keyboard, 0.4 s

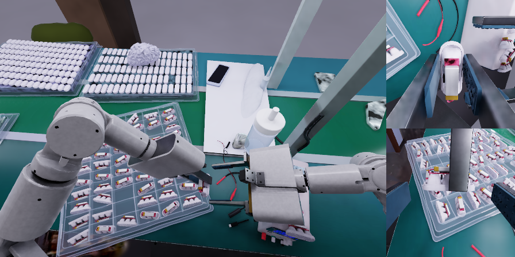R 56 454 135, -86 50 12, 12 -2 99, 82. L 23 465 148, 65 75 -11, 75 -66 -8, 22. Camera 635, -1 83 56, 100 1 0

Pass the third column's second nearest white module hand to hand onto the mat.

R> a21 f13 w2 x37 L> x17
